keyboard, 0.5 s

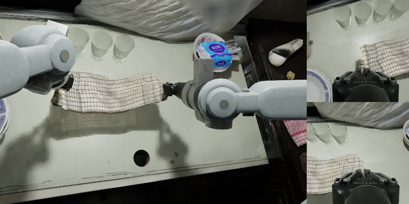R 272 690 331, -7 87 48, 99 0 14, 9. L -48 691 287, 4 97 24, 99 0 -14, 8. Camera 868, 30 89 35, 95 -32 0

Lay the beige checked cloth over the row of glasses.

R> a22 r30 w42 e4 x9 L> a23 r30 w62 e4 x8
